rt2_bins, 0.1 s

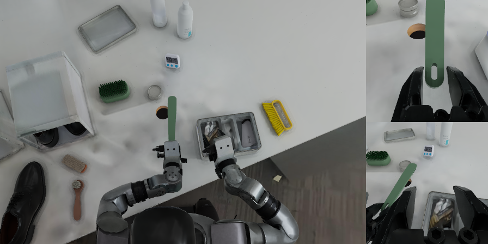R 289 -129 217, 90 27 -36, 28 -96 0, 44. L 305 2 75, 85 0 -52, -1 -100 -2, 26. Camera 34 -37 1066, 33 0 -94, -4 -100 -1

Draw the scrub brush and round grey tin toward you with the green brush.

0 128 128 128 128 128 128 118 128 128 128 128 128 128 255
